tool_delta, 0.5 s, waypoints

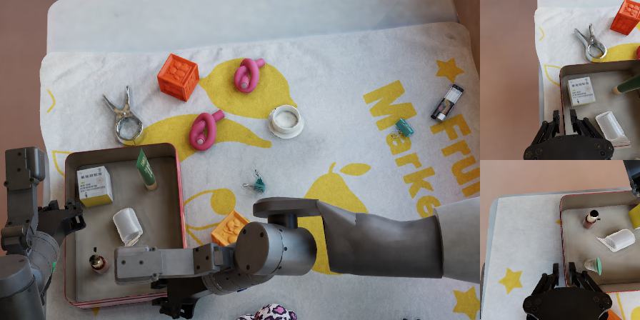R -118 808 120, -63 77 -7, -11 1 99, 17. L -272 800 251, -7 75 66, 99 0 11, 18. Camera 879, 0 93 38, 100 0 0

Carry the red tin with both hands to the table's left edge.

R541484453500501500534 L547485451501501501538
